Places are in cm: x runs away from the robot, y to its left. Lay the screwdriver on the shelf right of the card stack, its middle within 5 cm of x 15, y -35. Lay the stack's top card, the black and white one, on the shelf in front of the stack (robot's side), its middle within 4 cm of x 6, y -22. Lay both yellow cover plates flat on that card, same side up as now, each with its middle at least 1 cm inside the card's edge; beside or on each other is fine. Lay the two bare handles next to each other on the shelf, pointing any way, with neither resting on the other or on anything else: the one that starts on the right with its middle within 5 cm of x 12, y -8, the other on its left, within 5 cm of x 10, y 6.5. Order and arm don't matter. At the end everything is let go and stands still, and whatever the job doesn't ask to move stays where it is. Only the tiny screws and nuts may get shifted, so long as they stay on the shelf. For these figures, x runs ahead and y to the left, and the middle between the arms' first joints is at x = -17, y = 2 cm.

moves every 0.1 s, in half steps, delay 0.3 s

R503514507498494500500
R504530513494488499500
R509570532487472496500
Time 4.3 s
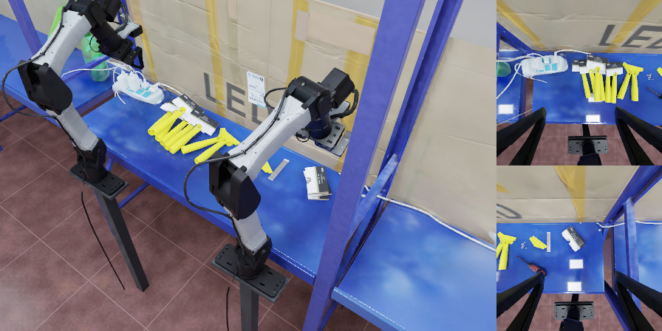C547 R549683434525589539581503442098 L403684535526589537582500443098

R514600549481458493500
R520626564477444490494
R529632570478438486494
R532630574479434482494
R532628574481432483500
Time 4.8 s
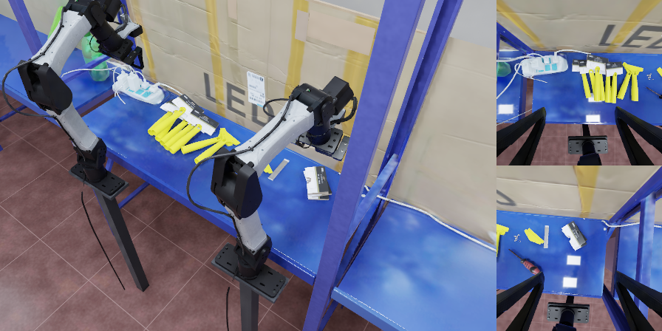C547 R550695438519592535588500453097 L403684535526589537582500443098

R530622566485442483500
R526618553488452484500
R520602538494468487500
R517590529500480490500
R514564523503488492500
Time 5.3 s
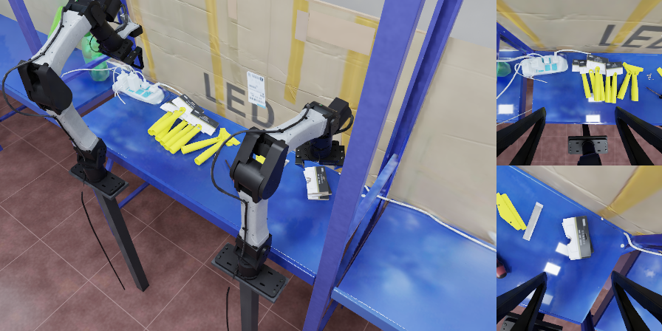C547 R554724450511596525599492488091 L403684535526589537582500443098

R510546516503492494500
R506524513503494494500
R503512507
R498508502
R494508499
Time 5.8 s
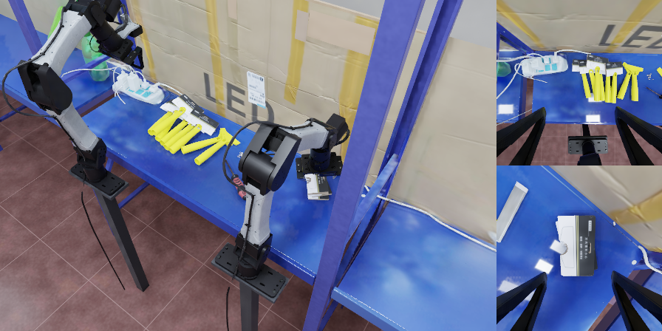C547 R557739454512596525599488498091 L403684535526589537582500443098

R492510497
R491510494495496503500
R491510494495496503500
R491510494495498503500
R491510494495498503500
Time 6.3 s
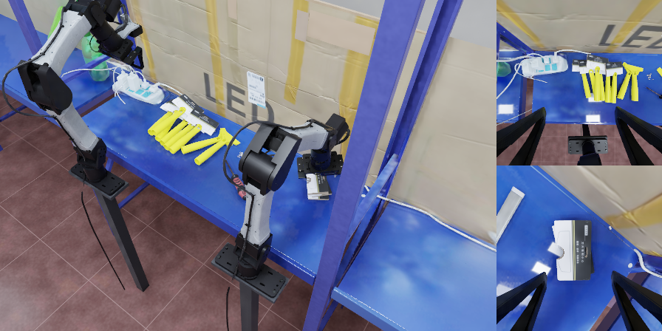C547 R558739455514595527599486498091 L403684535526589537582500443098

R491510494495498503500
R491510494495498503500
R491510494495498503500
R491510494495498503500
R491510494
R493506495
R497504495
R499502496
R499502496
R497518495
R495534493
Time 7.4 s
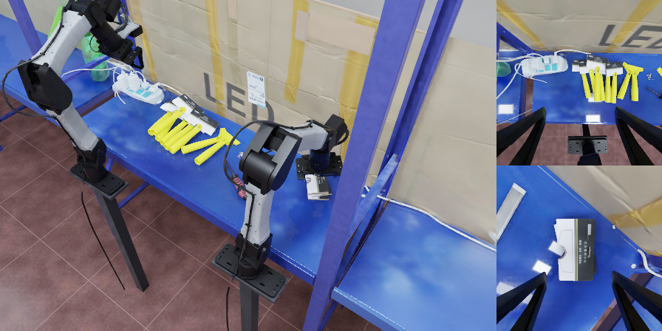C547 R557740455513596526599487499091 L403684535526589537582500443098

R497550495
R502556502
R509542510505500497500
R512528514507500495500
R514508514507500493500
R512498514507500495500
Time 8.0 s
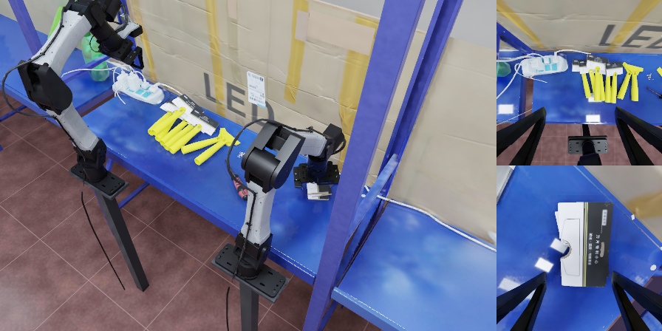C547 R555749453510597523599490500091 L403684535526589537582500443098

R509496510505500497500
R507496507
R505496507
R505496505
R505496505
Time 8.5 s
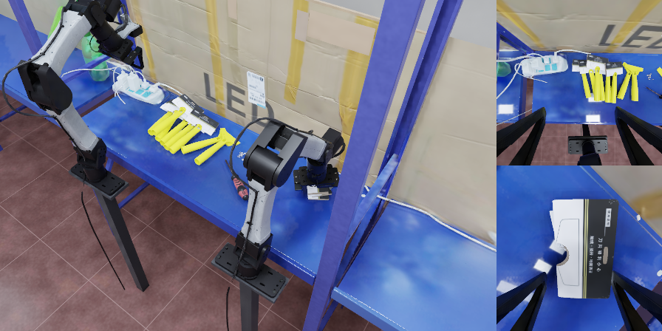C547 R556752454512596524599488499091 L403684535526589537582500443098

R505496505
R505496507
R505496507
R505496505
R505496505
R503496505
R503496505
R507486507
R509478510
R510470512
R514464514
R512470512503500496495
R507480507502500498495
R504486503500500498490
R506486503502500498490
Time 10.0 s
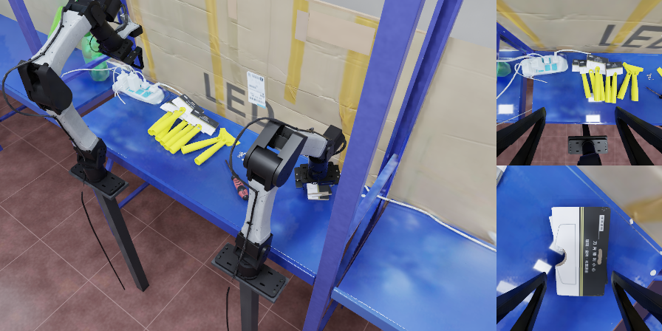C547 R557749455512596525599488499090 L403684535526589537582500443098

R505486505502500498490
R505486505502500498490
R505486505502500498490
R507486505502500498490
R507480507502500498490
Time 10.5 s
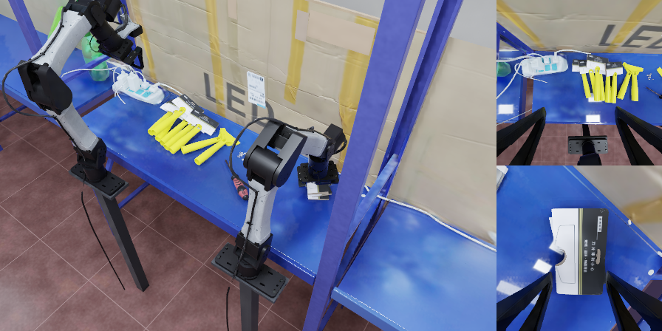C547 R557749455512596524599488500073 L403684535526589537582500443098

R507472507505500497490
R504452503505500497490
R502428500505500497490
R502412500507500495490
R504406503507500493490
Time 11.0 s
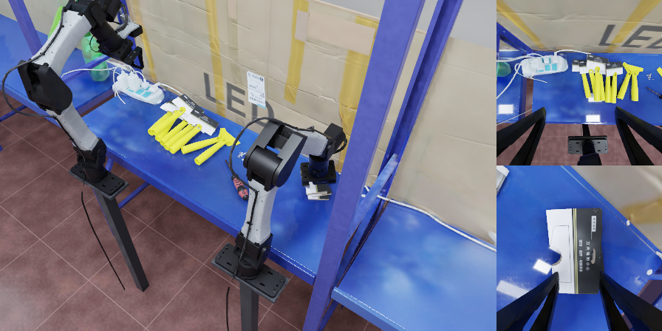C547 R557749455512596524599488500055 L403684535526589537582500443098

R502450500505500497490
R500498500500500500490
R500512498500500502490
R500510498500500502490
R502504500500500500490
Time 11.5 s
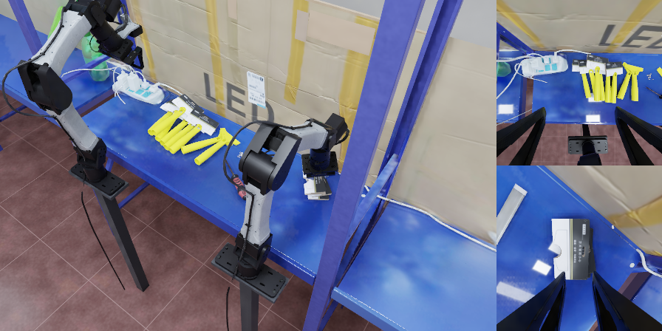C547 R557739455513596526599487499037 L403684535526589537582500443098

R502498502502500498490
R504498503502500498490
R502498502502500498490
R504498503502500498492
R502498502502500500494
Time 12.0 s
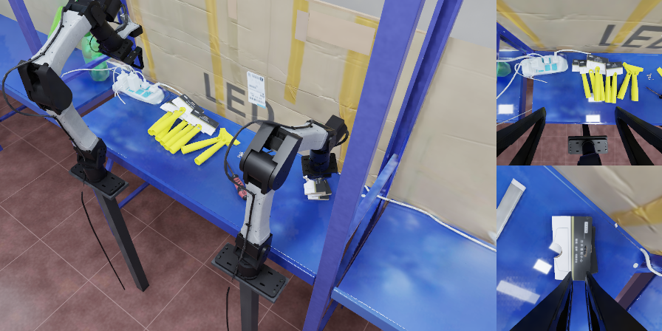C547 R557741455512596525599488500018 L403684535526589537582500443098

R502498500502502500495
hold
hold
hold
hold
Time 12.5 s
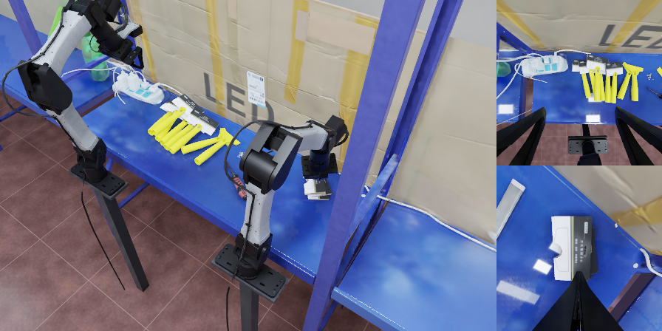C547 R557741455512596525599487500000 L403684535526589537582500443098

R496480499502502498540
R490460496502502498540
R485462493500502498540
R483462495502504498540
R491484505503504496540
R499506508502504498522
R503510507502504498506
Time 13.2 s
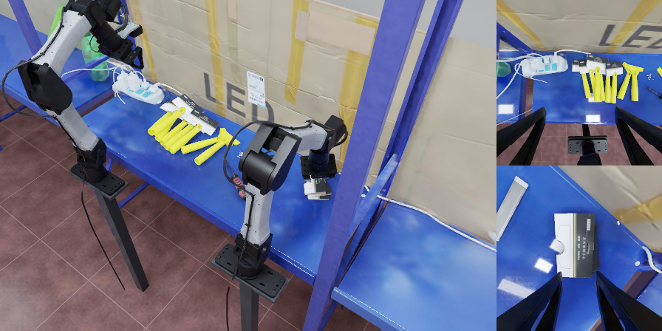C547 R555740454511596524599488500057 L403684535526589537582500443098

R503508505
R503504505
R503502505
hold
hold
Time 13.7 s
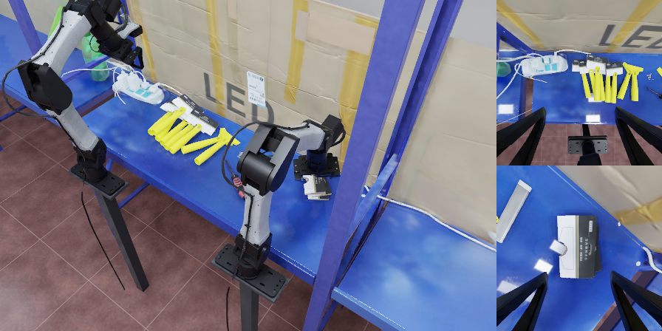C547 R554740454512596525599488499088 L403684535526589537582500443098

hold
hold
R500516502
R498532502
R498550502
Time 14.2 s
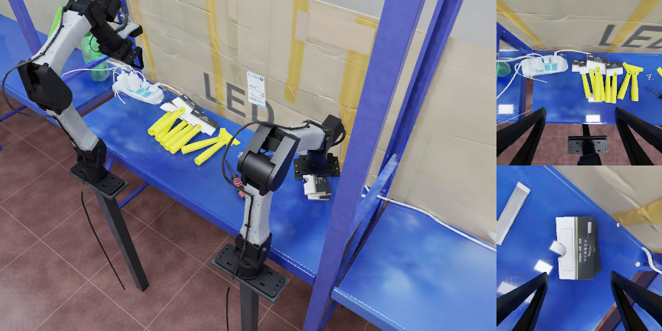C547 R555740455513596525599488498088 L403684535526589537582500443098

R500558502
R505544505
R507528509
R508510512505498495495
R507502509503500494495
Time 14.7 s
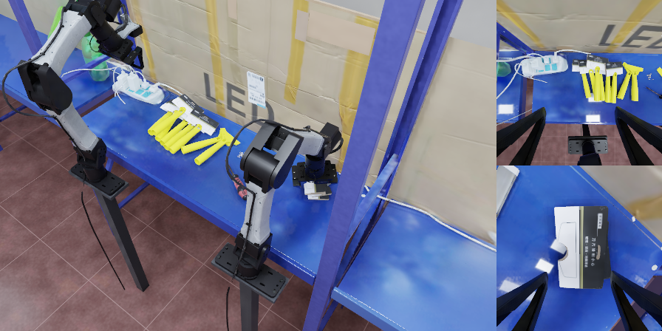C547 R553749454511597523599489498088 L403684535526589537582500443098

R505500507503498496490
R502500502500500498490
R500502500500500500490
R500502498500500500490
R500502498500500500490
